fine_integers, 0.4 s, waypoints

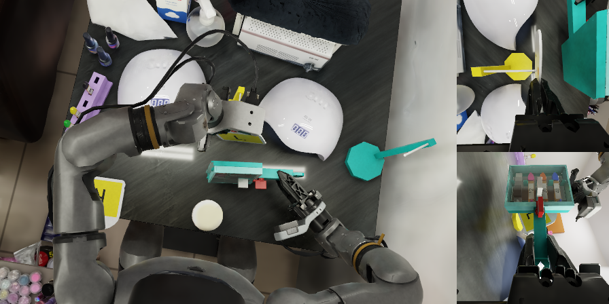R 231 -150 88, 64 77 -7, 13 -2 99, 18. L 298 -18 125, 0 -34 -94, -100 -2 1, 3. Camera 146 30 859, 15 -9 -99, 17 -98 11
23123,-15027,8839,8063,18803,18358,1799,29809,-1837,12495,20457,-20130,3561,281

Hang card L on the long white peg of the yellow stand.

23056,-14978,8879,8118,18869,18321,0,30313,-1951,12524,20491,-20161,3644,0
